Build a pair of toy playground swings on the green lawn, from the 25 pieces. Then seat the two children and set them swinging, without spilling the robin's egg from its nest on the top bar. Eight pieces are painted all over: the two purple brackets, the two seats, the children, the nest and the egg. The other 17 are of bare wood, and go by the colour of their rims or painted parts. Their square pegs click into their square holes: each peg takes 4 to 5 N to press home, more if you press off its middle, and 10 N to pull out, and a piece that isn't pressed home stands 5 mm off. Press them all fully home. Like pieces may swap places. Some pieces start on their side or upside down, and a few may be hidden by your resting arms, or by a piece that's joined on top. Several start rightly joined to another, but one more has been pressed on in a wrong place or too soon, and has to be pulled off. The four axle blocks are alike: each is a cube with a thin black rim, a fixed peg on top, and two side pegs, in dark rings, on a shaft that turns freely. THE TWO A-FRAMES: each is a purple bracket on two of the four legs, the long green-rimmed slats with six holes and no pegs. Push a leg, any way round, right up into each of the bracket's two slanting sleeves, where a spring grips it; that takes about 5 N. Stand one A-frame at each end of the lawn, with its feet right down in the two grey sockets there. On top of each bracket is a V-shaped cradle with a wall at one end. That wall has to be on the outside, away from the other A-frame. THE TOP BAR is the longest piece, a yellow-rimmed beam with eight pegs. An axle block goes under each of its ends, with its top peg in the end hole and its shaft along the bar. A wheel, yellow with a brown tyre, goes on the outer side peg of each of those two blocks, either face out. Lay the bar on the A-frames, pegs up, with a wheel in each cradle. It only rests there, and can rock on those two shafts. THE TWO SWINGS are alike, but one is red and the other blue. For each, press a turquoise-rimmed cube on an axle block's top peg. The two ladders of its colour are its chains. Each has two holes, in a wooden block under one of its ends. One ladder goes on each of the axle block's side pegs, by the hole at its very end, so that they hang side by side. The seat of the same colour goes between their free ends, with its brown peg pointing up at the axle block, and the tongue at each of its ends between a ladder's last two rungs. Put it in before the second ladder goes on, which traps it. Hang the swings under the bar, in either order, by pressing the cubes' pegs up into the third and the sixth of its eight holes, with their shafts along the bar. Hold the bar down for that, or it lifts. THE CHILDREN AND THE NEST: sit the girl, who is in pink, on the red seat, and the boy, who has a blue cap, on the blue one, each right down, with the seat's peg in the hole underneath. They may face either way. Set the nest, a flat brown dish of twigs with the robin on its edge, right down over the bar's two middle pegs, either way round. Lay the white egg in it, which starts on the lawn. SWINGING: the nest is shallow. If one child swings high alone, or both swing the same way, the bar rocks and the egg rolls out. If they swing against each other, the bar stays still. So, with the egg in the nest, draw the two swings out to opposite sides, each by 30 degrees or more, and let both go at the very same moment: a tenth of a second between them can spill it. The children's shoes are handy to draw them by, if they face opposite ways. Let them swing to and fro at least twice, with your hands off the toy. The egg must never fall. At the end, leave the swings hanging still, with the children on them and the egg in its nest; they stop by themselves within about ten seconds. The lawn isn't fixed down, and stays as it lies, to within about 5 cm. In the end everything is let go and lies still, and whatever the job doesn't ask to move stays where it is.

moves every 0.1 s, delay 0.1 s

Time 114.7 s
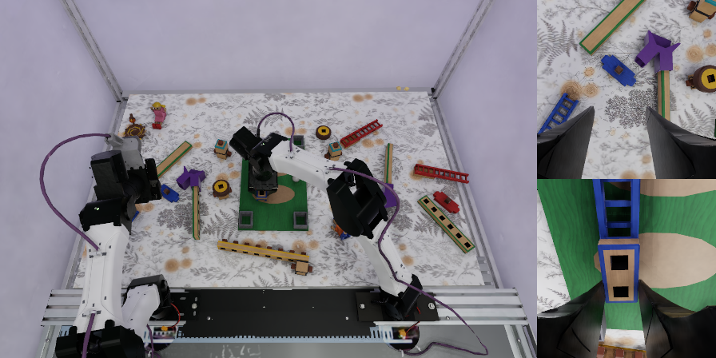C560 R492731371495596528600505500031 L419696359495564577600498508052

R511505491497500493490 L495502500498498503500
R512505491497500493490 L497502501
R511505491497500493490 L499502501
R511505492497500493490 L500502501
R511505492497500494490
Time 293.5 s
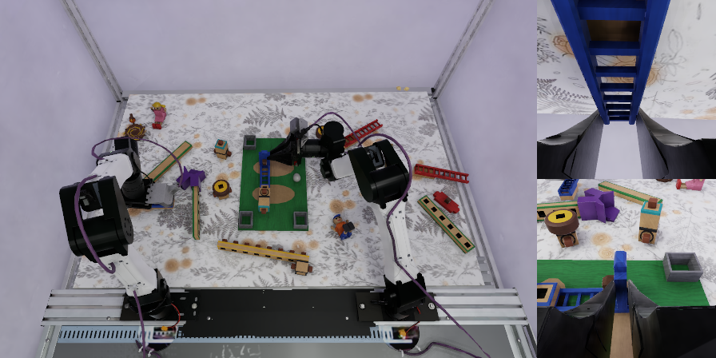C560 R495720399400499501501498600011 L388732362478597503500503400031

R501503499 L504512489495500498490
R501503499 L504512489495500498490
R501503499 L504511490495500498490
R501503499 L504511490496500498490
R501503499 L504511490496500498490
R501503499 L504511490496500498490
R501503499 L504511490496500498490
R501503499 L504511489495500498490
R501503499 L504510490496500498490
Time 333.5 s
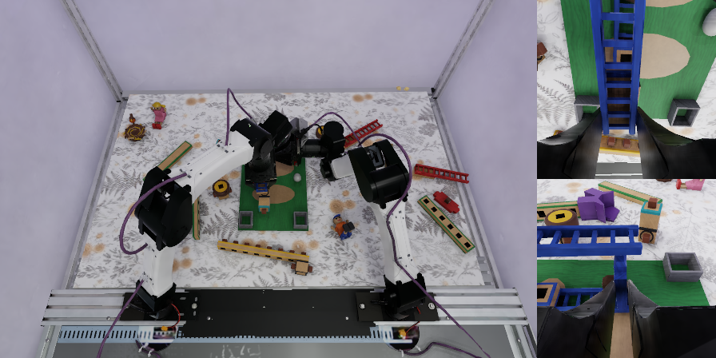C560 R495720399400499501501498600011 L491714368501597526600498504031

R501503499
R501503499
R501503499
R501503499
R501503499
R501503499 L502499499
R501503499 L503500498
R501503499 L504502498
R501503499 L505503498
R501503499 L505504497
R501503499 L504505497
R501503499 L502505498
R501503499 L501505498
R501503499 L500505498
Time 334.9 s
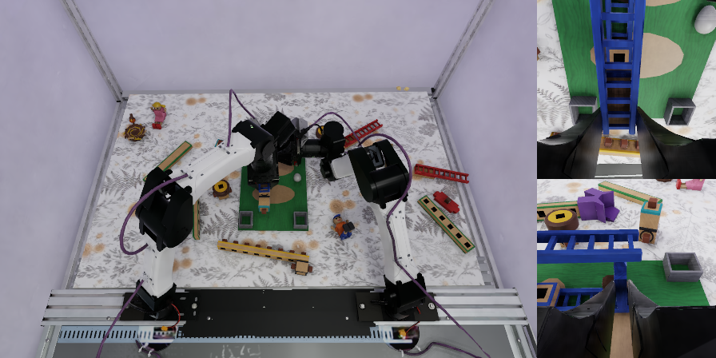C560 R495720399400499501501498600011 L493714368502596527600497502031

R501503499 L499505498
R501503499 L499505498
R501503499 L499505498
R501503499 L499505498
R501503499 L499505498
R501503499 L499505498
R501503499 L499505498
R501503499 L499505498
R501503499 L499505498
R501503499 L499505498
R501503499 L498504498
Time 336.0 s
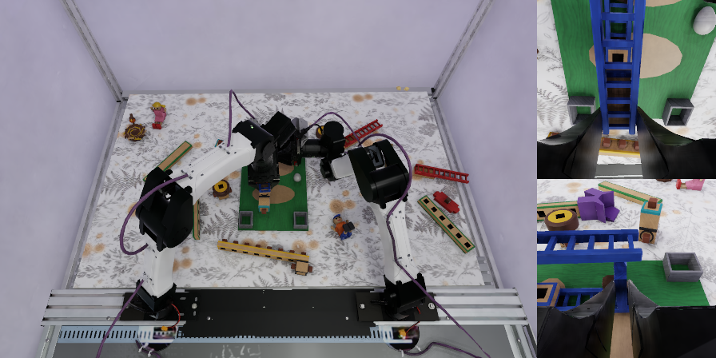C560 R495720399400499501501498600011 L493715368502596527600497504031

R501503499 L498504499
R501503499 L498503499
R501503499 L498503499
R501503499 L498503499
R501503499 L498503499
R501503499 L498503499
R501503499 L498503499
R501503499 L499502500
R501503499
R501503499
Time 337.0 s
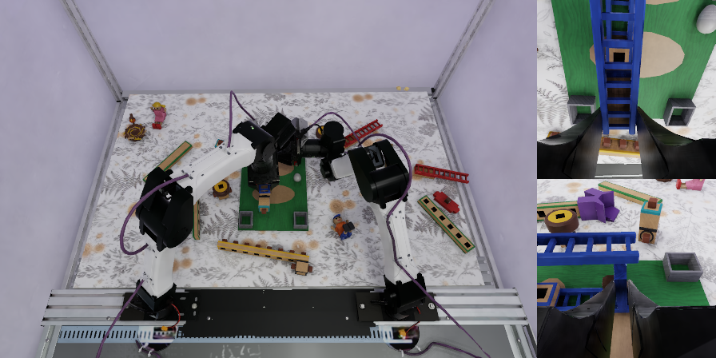C560 R495720399400499501501498600011 L493715367502596526600497504031

R501503499
R501503499 L498502502
R501503499 L496502504501500500490
R501503499 L496501504
R501503499 L497501502
R501503499 L497500502
R501503499 L497500502
R501503499 L497499502
R501503499 L497500502
R501503499 L498500502
R501503499 L497499502
R501503499 L498499502
R501503499 L497500502
R501503499 L498499502
R501503499 L497500502
R501503499 L498499502
R501503499 L497500502
R501503499 L497500502
R501503499 L497500502
R501503499 L497500502
R501503499 L497500502
R501503499 L498500502
R501503499 L498500502
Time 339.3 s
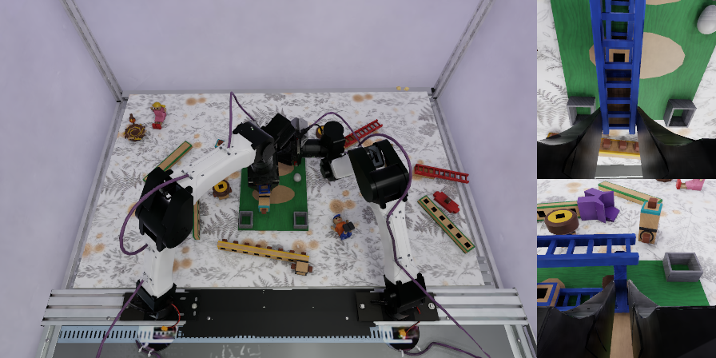C560 R495720399400499501501498600011 L493716367502596527600497504031

R501503499 L498500502
R501503499 L498500502
R501503499 L498500502
R501503499 L498500502
R501503499 L498500502
R501503499 L498500501
R501503499 L498500501
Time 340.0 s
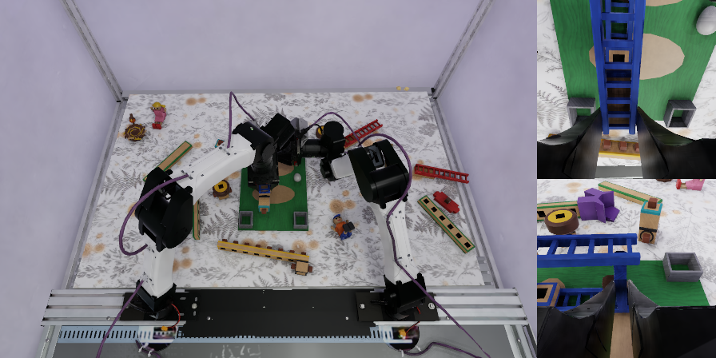C560 R495720399400499501501498600011 L493716368502596527600497503031

R501503499 L499498499
R501503499 L499498499
R501503499 L499498499
R501503499 L499498499
R501503499 L499498499
R501503499 L499498499
R501503499 L499498499
R501503499 L499498499
R501503499 L499498499
R501503499 L499498499
R501503499 L499498499
R501503499 L499498499
R501503499 L499498499
R501503499 L500498500
R501503499 L500498500
R501503499 L500498500
R501503499 L500498500
R501503499 L500498500
R501503499 L500498500
R501503499 L500498500
R501503499 L500498500
R501503499 L500498500
R501503499 L500498500
R501503499 L500498500
R501503499 L500498500
R501503499
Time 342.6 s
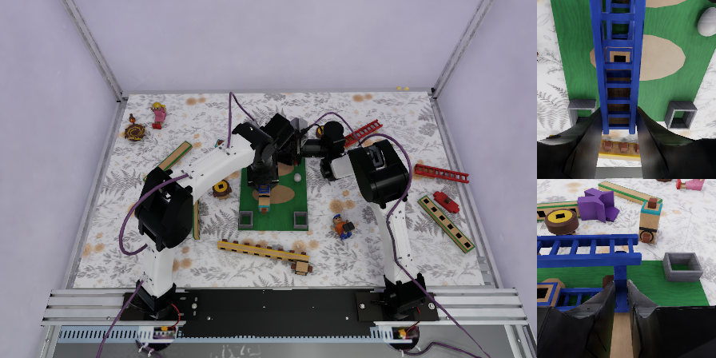C560 R495720399400499501501498600011 L492716368502596527600497503031

R501503499
R501503499 L501499501
R501503499 L502499501
R501503499 L501501500
R501503499 L500503499500501499490
R501503499 L500504499
R501503499 L500506499
R501503499 L499506498
R501503499 L499506498
R501503499 L499506498
R501503499 L499506498
R501503499 L499506498
R501503499 L499505498
R501503499 L499505498
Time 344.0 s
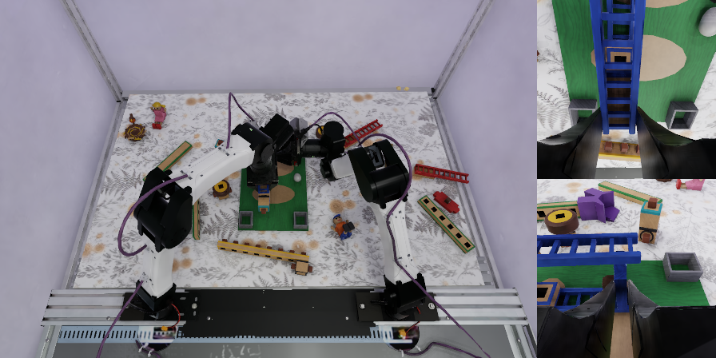C560 R495720399400499501501498600011 L492716368502596528600497503031

R501503499 L499504498
R501503499 L499504498
R501503499 L499504498
R501503499 L499504498
R501503499 L499504498
R501503499 L499504498
R501503499 L499504498
R501503499 L499504498
R501503499 L499503498
R501503499 L499504498
R501503499 L499503498
R501503499 L499503498
R501503499 L499503498
R501503499 L499503498
R501503499 L499503498
R501503499 L499503498
R501503499 L499503498
R501503499 L500503498
R501503499 L500498499
R501503499 L499493500500500500490
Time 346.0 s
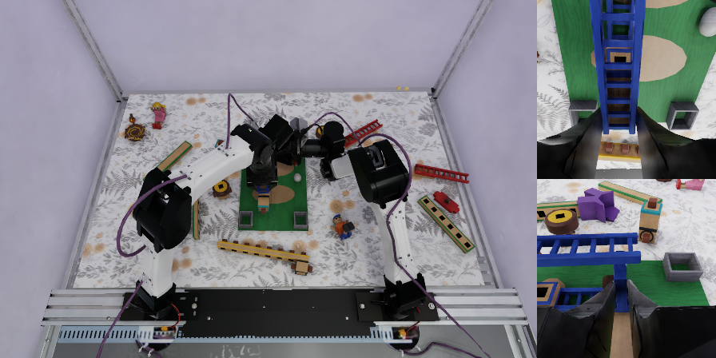C560 R495720399400499501501498600011 L492716368503596528600496502031

R501503499 L500492500499500501490
R501503499 L500492499497500501490
R501503499 L500493498497500501490
R501503499 L502495499
R501503499 L502496499
R501503499 L502496499
R501503499 L502496499
R501503499 L502496499
R501503499 L502496499
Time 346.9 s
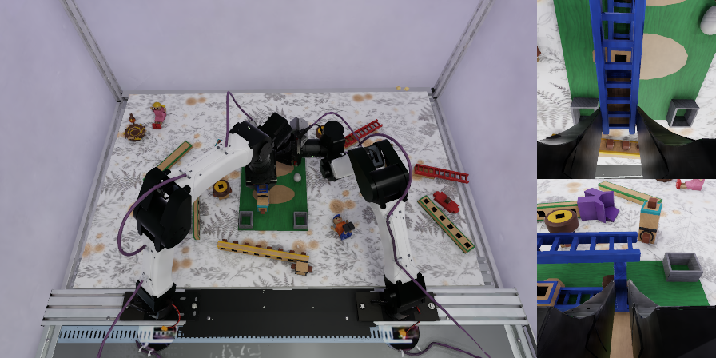C560 R495720399400499501502498600011 L492716368503596526600496503031

R501503499 L502496499
R501503499 L503497499
R501503499 L504498501
R501503499 L504498501
R501503499 L504499501
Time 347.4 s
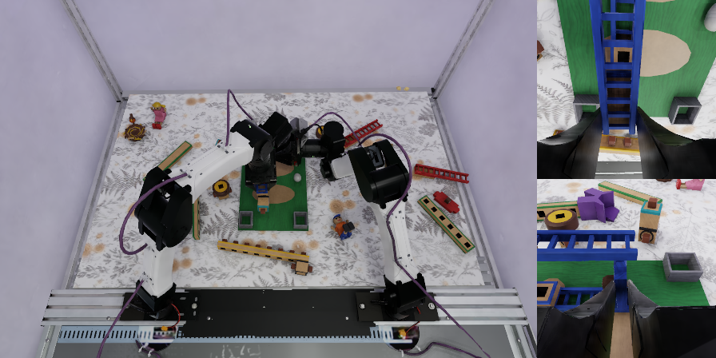C560 R495720399400499501501498600011 L491715367501597524600498503031

R501503499 L504499501
R501503499 L504498502
R501503499 L504499502
R501503499 L504499502
R501503499 L504499502
R501503499 L504499502
R501503499 L504499502
R501503499 L504499502
R501503499 L504499502
R501503499 L504499502
R501503499 L504499502
R501503499 L504499502
R501503499 L504499502
R501503499 L503499502
R501503499 L503499501
R501503499 L502499501
R501503499 L502499501
R501503499 L502499502
R501503499 L502499501
R501503499 L502499501
R501503499 L502499501
R501503499 L501499502
R501503499 L502499501
R501503499 L502499501
R501503499 L502499501
R501503499 L501499502
R501503499 L501499501
R501503499 L501499502
R501503499 L502499501
R501503499 L501499501
R501503499 L502499501
R501503499 L501499502
R501503499 L501499502
R501503499 L501499501
R501503499 L502499501
R501503499 L502499501
R501503499 L501499502
R501503499 L501499502
R501503499 L501499501
R501503499 L502499501
R501503499 L502499501
R501503499 L501499502
R501503499 L501499502
R501503499 L501499502
R501503499 L502499501
R501503499 L503500500
R501503499 L505501499500501499490
R501503499 L505501500
R501503499 L505502500
R501503499 L505502500
R501503499 L505502500
R501503499 L505502500
R501503499 L504502499
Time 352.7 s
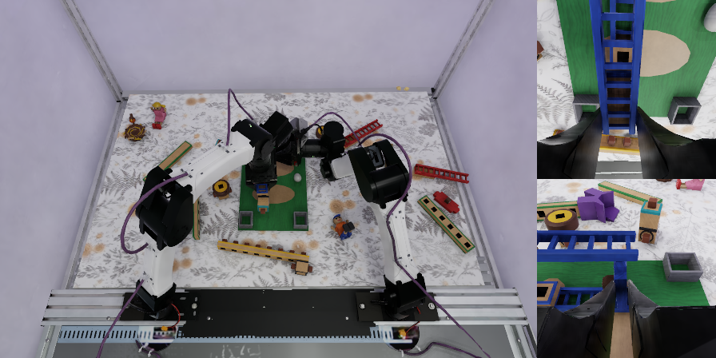C560 R495720399400499501502498600011 L491715367501597524600498503031

R501503499 L504501499
R501503499 L504501499
R501503499 L504502499
R501503499 L504502499
R501503499 L504502499
R501503499 L504502499
R501503499 L504502499
R501503499 L504501499
R501503499 L503501499
R501503499 L502501500
R501503499
R501503499
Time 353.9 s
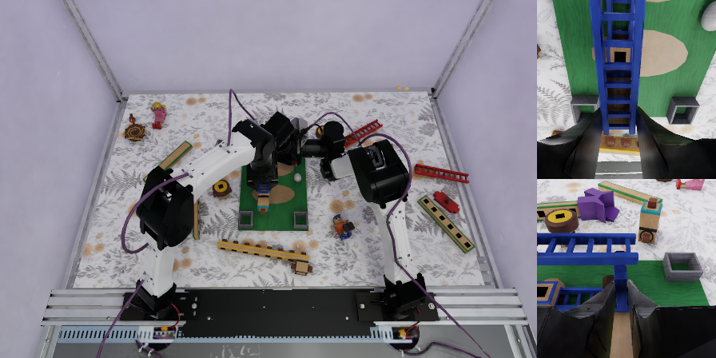C560 R495720399400499501502498600011 L492715367502597524600498502031

R501503499 L500503501499500501490
R501503499 L500504501
R501503499 L500506501
R501503499 L498507500
R501503499 L498506500
R501503499 L498506500
R501503499 L498506500
R501503499 L498506500
R501503499 L498506500
R501503499 L498506500
R501503499 L498506500
R501503499 L498506500
R501503499 L499498500
R501503499 L500491500
R501503499 L497490502
R501503499 L494490503
R501503499 L494490503
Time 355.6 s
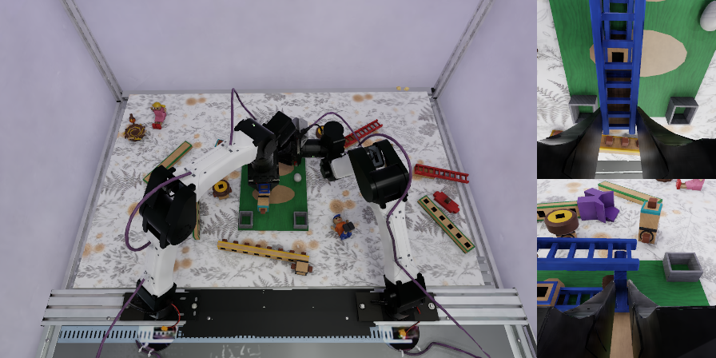C560 R495720399400499501502498600011 L493716367501597523600498502031

R501503499 L495491502
R501503499 L495492502
R501503499 L495492502
R501503499 L495492502
R501503499 L495492502
R501503499 L495492502
R501503499 L495492502
R501503499 L496492502
R501503499 L497492502
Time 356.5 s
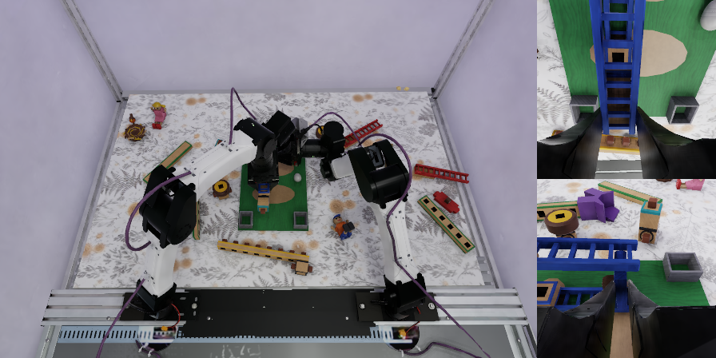C560 R495720399400499501502498600011 L492715368502597522600498501031

R501503499 L498493502
R501503499 L499495501
R501503499 L499495501
R501503499 L499495501
R501503499 L499495501
R501503499 L499495501
R501503499 L499495501
R501503499 L499496501
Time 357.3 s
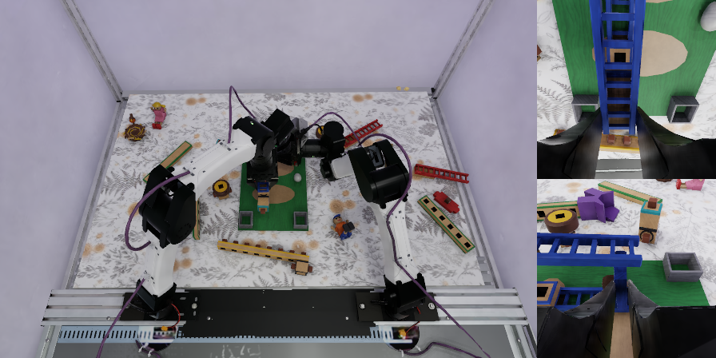C560 R495720399400499501502498600011 L492715368502597522600498501031

R501503499 L500496501
R501503499 L500497501
R501503499 L500497501
R501503499 L500497501
R501503499 L500497501
R501503499 L500497501
R501503499 L500497501
R501503499 L500497501
R501503499 L500497501
R501503499 L500497501
R501503499 L500497501
R501503499 L500497501
R501503499 L500497501
R501503499 L500497501
R501503499 L500497501
R501503499 L500497501
R501503499 L500497501
R501503499 L500497501
R501503499 L500498500
R501503499 L500498500
R501503499 L500498501
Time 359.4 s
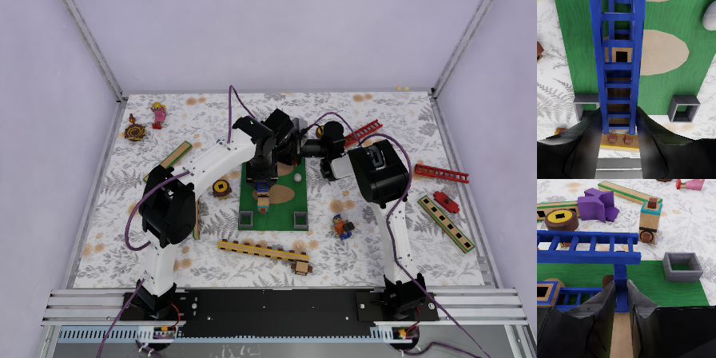C560 R495720399400499501501498600011 L492714368501597522600499501031

R501503499 L500498500
R501503499 L500498500
R501503499 L500498500
R501503499 L500498500
R501503499 L500498500
R501503499 L500498500
R501503499
R501503499
R501503499
R501503499
R501503499
R501503499
R501503499 L502503499
R501503499 L503503498
R501503499 L503505498
R501503499 L503507498
R501503499 L503508498501500501490
R501503499 L503508497
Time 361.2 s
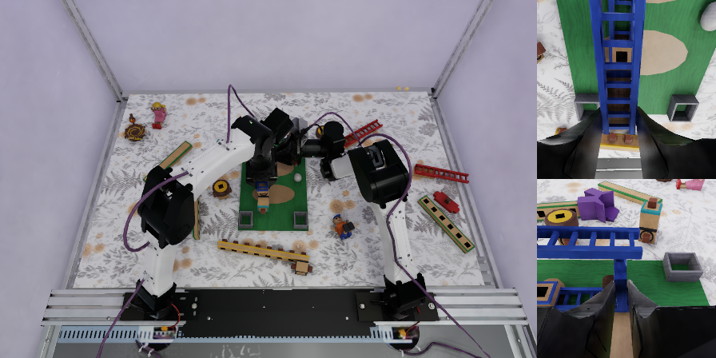C560 R495720399400499501502498600011 L492714368501597523600498501031

R501503499 L503508497
R501503499 L503505498
R501503499 L504504497
R501503499 L504504497
R501503499 L504504497
R501503499 L503504497
R501503499 L504504497
R501503499 L504504497
R501503499 L504504497
R501503499 L503504497
R501503499 L503504497
R501503499 L503504497
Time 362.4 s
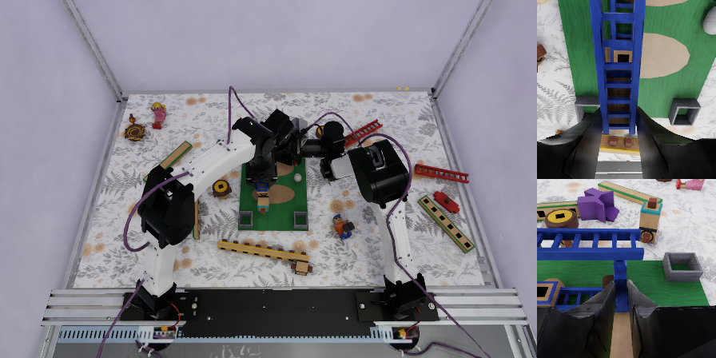C560 R495720399400499501502498600011 L491715368500597524600499502031

R501503499 L502504497
R501503499 L502504498
R501503499 L502504497
R501503499 L502503498
R501503499 L502503497
R501503499 L502503498
R501503499 L502503497
R501503499 L502503497
R501503499 L502503497
R501503499 L502503498
R501503499 L502503498
R501503499 L501503498
R501503499 L501503498
R501503499 L501503498
R501503499 L501502499
R501503499 L501502499
R501503499 L501502499
R501503499 L501502499
R501503499 L501502499
R501503499 L500502498
R501503499 L500502499
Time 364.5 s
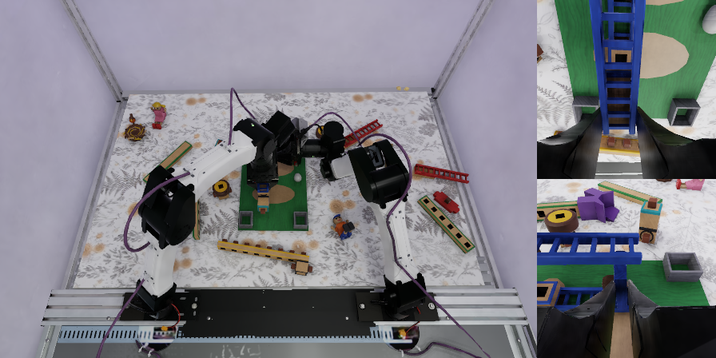C560 R495720399400499501502498600011 L492715368500597525600499502031

R501503499 L500501498
R501503499
R501503499
R501503499
R501503499
R501503499
R501503499
R501503499
R501503499
R501503499 L498501499
R501503499 L497502500499499499490
R501503499 L497501500
R501503499 L497501500
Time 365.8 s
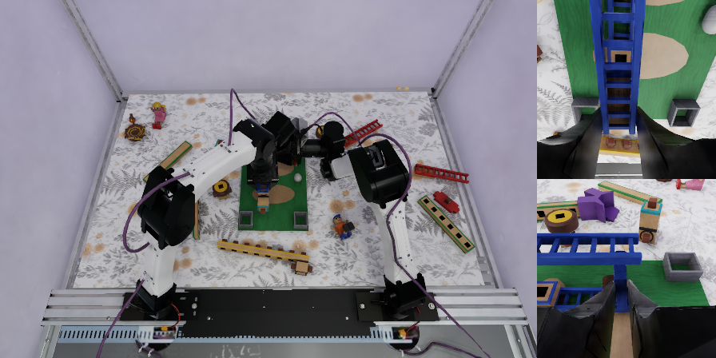C560 R495720399400499501502498600011 L492715368501597525600499502031

R501503499
R501503499
R501503499
R501503499
R501503499
R501503499
R501503499
R501503499
R501503499
R501503499
R501503499
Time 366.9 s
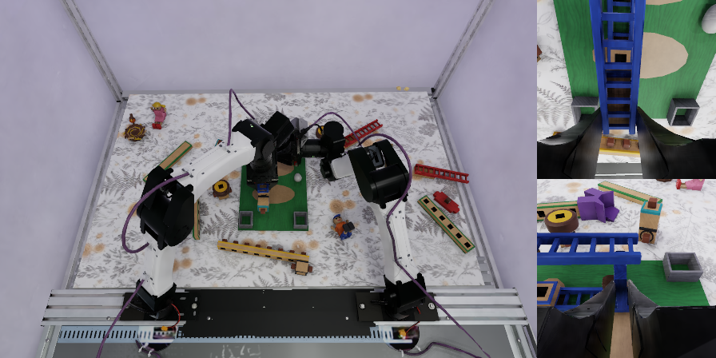C560 R495720399400499501502498600011 L492715368501597525600498502031

R501503499
R501503499
R501503499
R501503499 L501501498500501501490
R501503499 L502502497
R501503499 L502501497
R501503499 L503501497
R501503499 L502501497
R501503499 L502501497
R501503499 L502501497
R501503499 L503501497
R501503499 L503501497
R501503499 L502501497
R501503499 L502501497
R501503499 L502501497
R501503499 L502501497
R501503499 L503501497
R501503499 L502501498
R501503499
R501503499
R501503499
R501503499 L501501499
R501503499
R501503499
R501503499
R501503499
R501503499
R501503499
R501503499
R501503499
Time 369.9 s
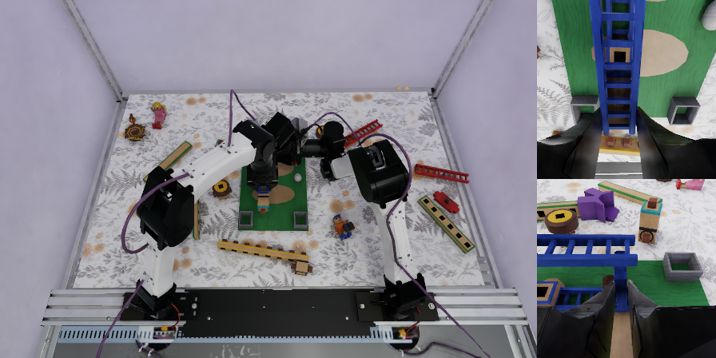C560 R495720399400499501501498600011 L492715367501597524600498501031

R501503499 L500501502
R501503499 L500501502
R501503499 L498500504
R501503499 L496500505501499500490
R501503499 L497500505
R501503499 L498500504
R501503499 L498500504
R501503499 L498500504
R501503499 L498500504
R501503499 L498500504
R501503499 L498500504
R501503499 L497500503
R501503499 L497501503
R501503499 L497501503
R501503499 L497501503
R501503499 L497501502
R501503499 L497501503
R501503499 L497501502
R501503499 L497501502
R501503499 L497501502
R501503499 L497501502
R501503499 L497501502
R501503499 L497501502
R501503499 L497500502
R501503499 L497500501
R501503499 L498500501
R501503499 L498500500
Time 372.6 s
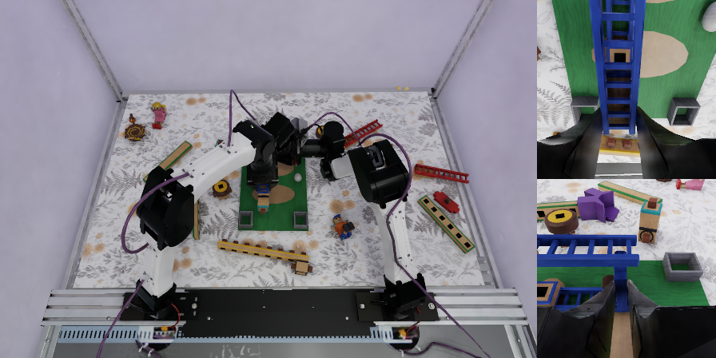C560 R495720399400499501502498600011 L492716368502597525600498501031

R501503499 L498500500
R501503499 L498500500
R501503499 L498500500
R501503499 L498500500
R501503499 L498500500
R501503499 L498500500
R501503499
R501503499 L499502500
R501503499 L499504501499500501490
R501503499 L499505500
R501503499 L499507500
R501503499 L499507500
R501503499 L499506500
R501503499 L499506499
R501503499 L499506499
R501503499 L499506499
R501503499 L499506499
R501503499 L499506499
R501503499 L499506499
R501503499 L499505499
R501503499 L499505499
R501503499 L499505499
R501503499 L499505499
R501503499 L499505499
R501503499 L499505499
R501503499 L499505499
R501503499 L499498499
R501503499 L500492500500500500490
R501503499 L500491500
R501503499 L500491501499500501490
R501503499 L500492501
R501503498 L500493500
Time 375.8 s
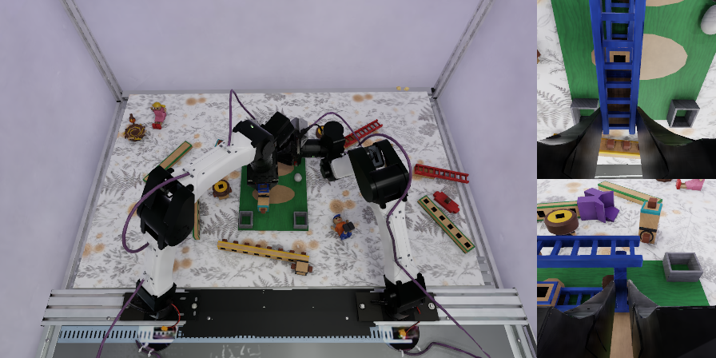C560 R495720399400499501502498600011 L492716368501597525600498501031

R501503499 L500493500
R501503499 L500493500
R501503499 L500493500
R501503499 L500493500
R501503499 L500493500
R501503499 L500493500
R501503499 L500494500
R501503499 L500494500
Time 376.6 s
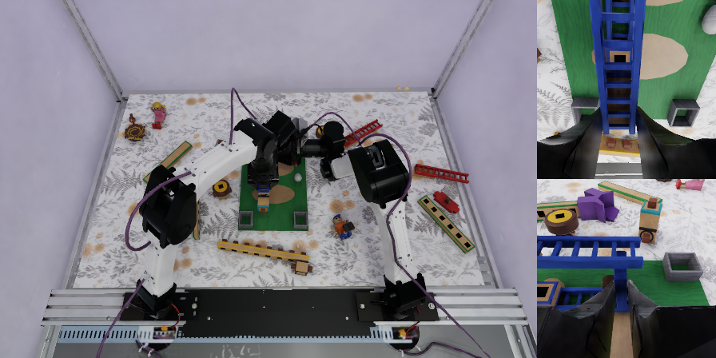C560 R495720399400499501502498600011 L492716368501597524600499501031

R501503499 L500494500
R501503499 L500494500
R501503499 L500494500
R501503499 L500494500
R501503499 L500494500
R501503499 L500495500
R501503499 L500496500
R501503499 L501496500
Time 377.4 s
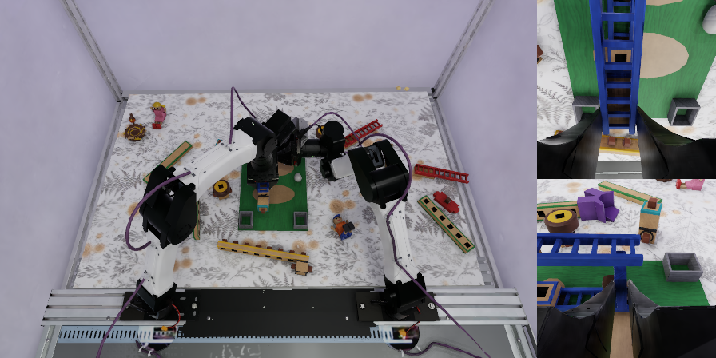C560 R495720399400499501502498600011 L492715368500597524600499501031

R501503499 L501497500
R501503499 L501497500
R501503499 L501497500
R501503499 L501497500
R501503499 L501497500
R501503499 L501497500
R501503499 L501497500
R501503499 L501497500
R501503499 L501497500
R501503499 L501497500
R501503499 L501497500
R501503499 L501497500
R501503499 L501497500
R501503499 L501497500
R501503499 L501498501
R501503499 L503498502
R501503499 L505499502
R501503499 L505499502
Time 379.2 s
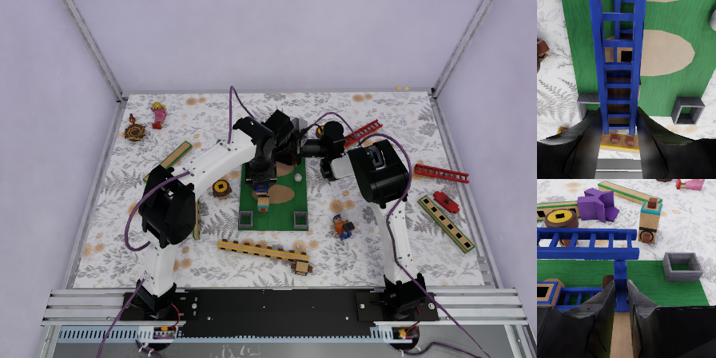C560 R495720399400499501502498600011 L491715368498597523600501502031

R501503499 L505499502
R501503499 L505499502
R501503499 L506499502
R501503499 L506499502
R501503499 L506500502
R501503499 L506500502
R501503499 L506499503
R501503499 L506499503
R501503499 L506499502
R501503499 L506499503
R501503499 L506499503502501498490
R501503499 L506499503
R501503499 L506499503502501498490
R501503499 L506499502501501498490
R501503499 L506499502501501498490
R501503499 L506499502
R501503499 L506500502
R501503499 L506499502
R501503499 L506499502
R501503498 L506500502
R501503499 L506499502
R501503499 L506499502
R501503499 L506499502
R501503499 L507501502502501497490
R501503499 L509502501502502497490
R501503499 L509503501502502497490
R501503499 L509504501502501497490
R501503499 L509505500502501497490
R501503499 L508505500501501498490
R501503499 L508504500501502498490
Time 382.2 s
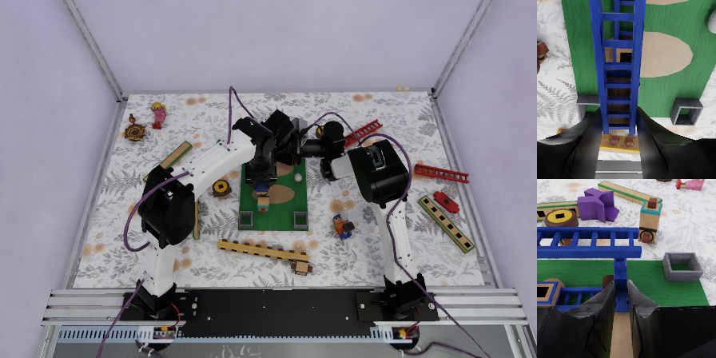C560 R495720399400499501502498600011 L491715368499597524600500502031

R501503499 L508503500501502498490
R501503499 L508503500501502498490
R501503499 L508503500501502498490
R501503499 L508503500501502498490
R501503499 L507503500
R501503499 L505503499
R501503499 L503503498
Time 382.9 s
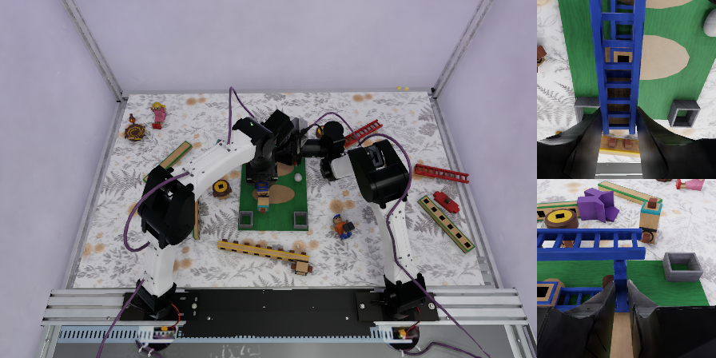C560 R495720399400499501502498600011 L492715369500597525600499502031

R501503499 L503503498
R501503499 L502502497
R501503499 L502502497
R501503499 L502502497
R501503499 L502502497
R501503499 L502502497
R501503499 L502502497
R501503499 L502502498
R501503499 L502501499
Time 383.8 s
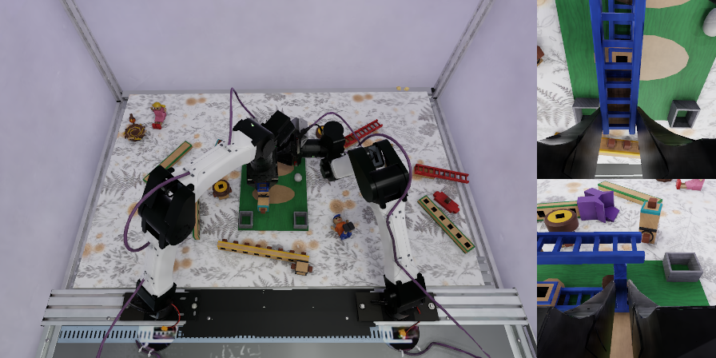C560 R495720399400499501502498600011 L492715368500597525600499502031

R501503499
R501503499
R501503499
R501503499
R501503499
R501503499
R501503499
R501503499 L499502501
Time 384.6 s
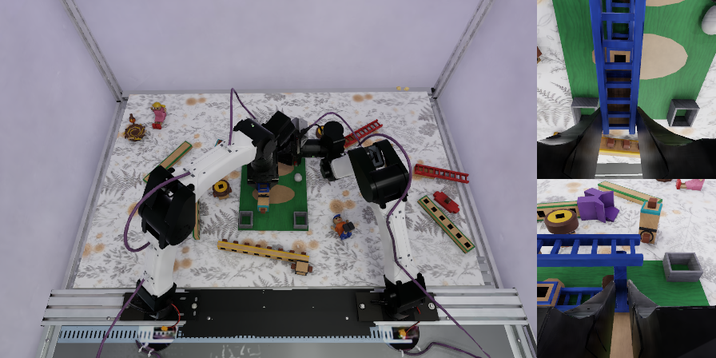C560 R495720399400499501502498600011 L492715368501597525600499502031

R501503498 L498504502499500499490
R501503499 L498506502
R501503499 L498507501
R501503499 L498506500
R501503499 L498506501
R501503499 L498506501
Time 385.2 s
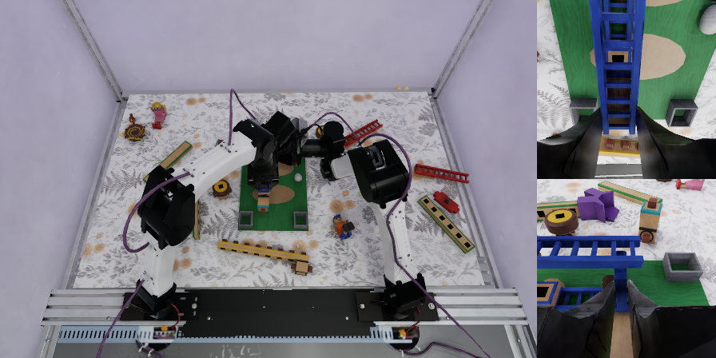C560 R495720399400499501502498600011 L493716368502597525600498501031

R501503499 L498506501
R501503499 L498506501
R501503499 L498506501
R501503499 L498506501
R501503499 L497506501
R501503499 L499499500
R501503499 L500492500500500500490
R501503499 L498492500499499501490
R501503499 L497492499498499501490
R501503499 L497492499
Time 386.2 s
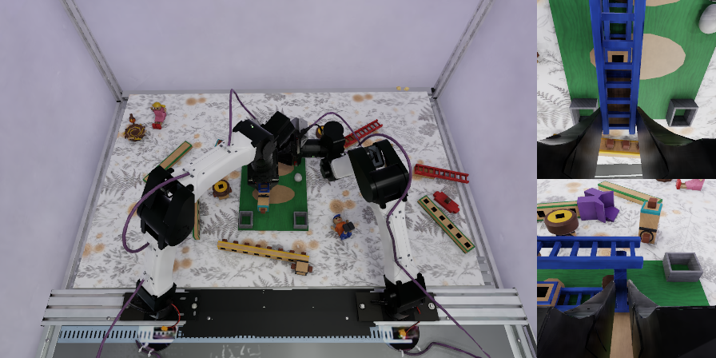C560 R495720399400499501502498600011 L493716368503597524600497500031

R501502499 L497493500
R501503499 L498493502
R501503499 L498494503
R501503499 L498494503
R501503499 L498493503
R501503499 L498494503
R501503499 L498493503
R501503499 L498493503
R501503499 L498494503
R501503499 L498494503
R501503499 L498494503
R501503499 L498493503
R501503499 L498493503
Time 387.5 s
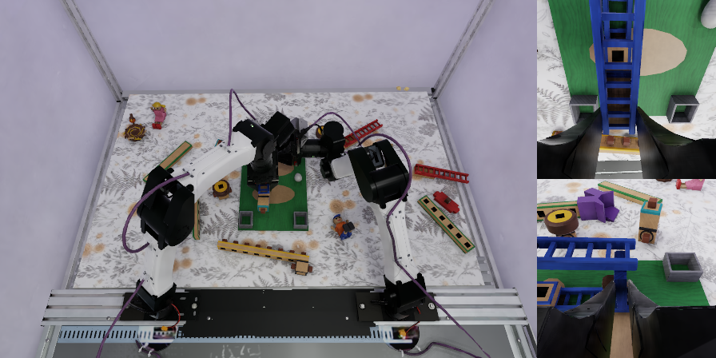C560 R495720399400499501502498600011 L493715367503597523600497500031

R501503499 L498495503
R501503499 L498497502
R501503499 L498497502
R501503499 L498497502
R501503499 L498497502
R501503499 L498497502
R501503499 L498497502
R501503499 L498498502
R501503499 L498497502
R501503499 L498497502
R501503499 L498497502
R501503499 L498497502
R501503499 L498497502
R501503499 L498497502
R501503499 L498497502
R501503499 L498498502
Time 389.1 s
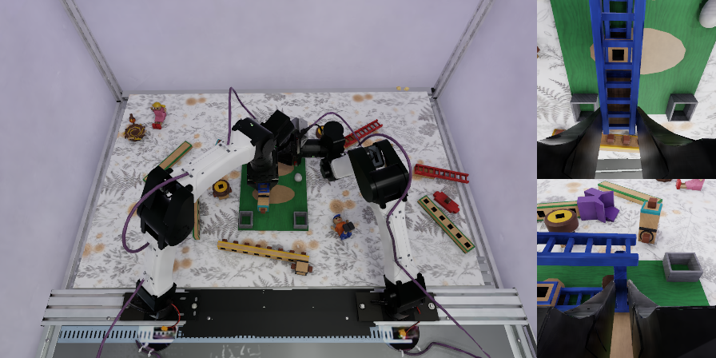C560 R495720399400499501502498600011 L492714367503597523600497501031

R501503499 L499500502
R501503499 L499502501
R501503499 L499502500
R501503499
R501503499
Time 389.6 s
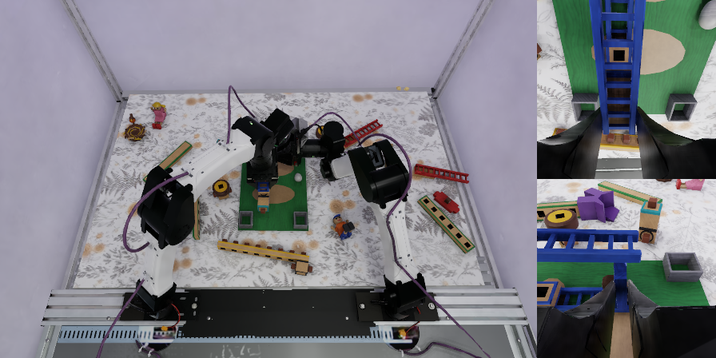C560 R495720399400499501502498600011 L492714368502597523600497501031

R501503499
R501503499 L499502501
R501503499 L499503501
R501503499 L499504501
R501503499 L499506502
R501503499 L499506502
R501503499 L499507502501500501490
R501503499 L500507502
R501503499 L500507501
R501503499 L500507501
R501503499 L500507501
R501503499 L499507501
R501503499 L499507501
R501503499 L499507501
R501502499 L499507501
R501503499 L499507501
R501503499 L499506500
R501503499 L499506500
R501503499 L498506500
R501503499 L498506500
R501503499 L498506500
R501503499 L498506500
R501503499 L498506500
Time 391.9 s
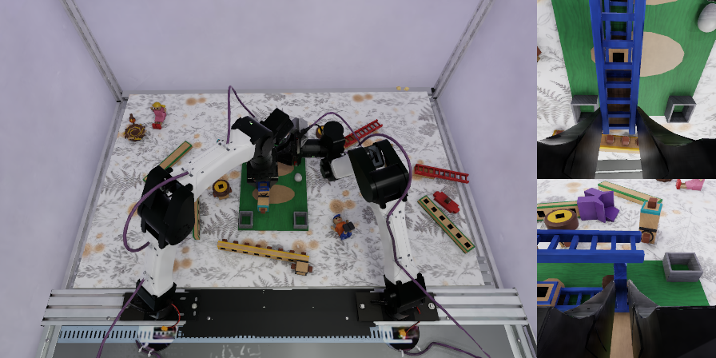C560 R495720399400499501502498600011 L492714368503597524600497501031

R501502499 L499505500
R501503499 L499504500
R501503499 L499504500
R501503499 L499504500
R501503499 L499504500
R501503499 L499504500
R501503498 L499504500
R501503499 L499504500
R501503499 L499504500
R501503499 L499503500
R501503499 L499502500
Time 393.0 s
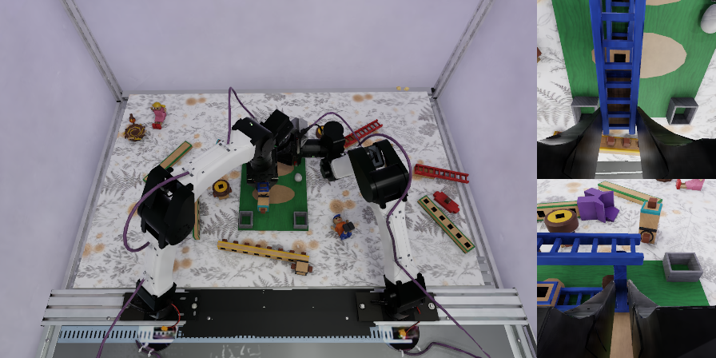C560 R495720399400499501502498600011 L492715368502597524600498501031

R501503499
R501503499
R501503499
R501503499
R501503499
R501503499
R501503499
R501503499
R501503499
R501503499
R501503499
R501503499
R501503499
R501503498
R501503499
R501503499 L502501498
R501503499 L503501496
R501503499 L502501496
R501503498 L501501498
R501503499 L501500498
R501503499 L501499498
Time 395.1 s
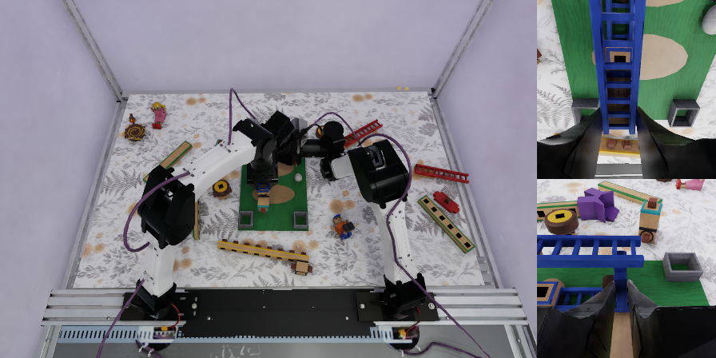C560 R495720399400499501502498600011 L492716368502597525600498501031

R501503499 L501499498
R501503499 L500499498
R501503499 L500499498
R501503499
R501503499
R501503499 L501499498
R501503499 L501499498
R501502499
R501503499
R501503499
R501503499
R501503499
R501503499
R501503499
R501503499
